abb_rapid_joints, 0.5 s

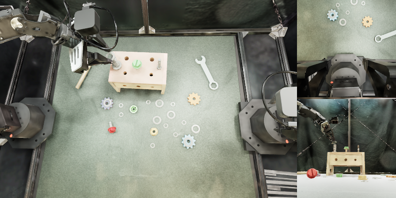R joints 2 -51 35 -2 96 4, 2 -336 258, 1 20 -98, 100 0 1, 58. L joints 34 -13 26 -22 43 40, 192 105 215, 11 -63 -77, 99 14 2, 31. Camera -58 -45 645, 25 5 -97, 2 -100 -5
T_ROB_R: MoveAbsJ [2.3,-51.3,34.6,-2.0,95.8,4.3], vmax, fine, tool0;
T_ROB_R: g_MoveTo 57.5;
T_ROB_L: MoveAbsJ [34.1,-13.2,26.1,-22.1,43.1,40.5], vmax, fine, tool0;
T_ROB_L: g_MoveTo 30.8;

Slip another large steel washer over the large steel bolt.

T_ROB_L: MoveAbsJ [34.4,-11.9,26.2,-22.6,42.6,40.8], vmax, fine, tool0;
T_ROB_L: g_MoveTo 20.1;
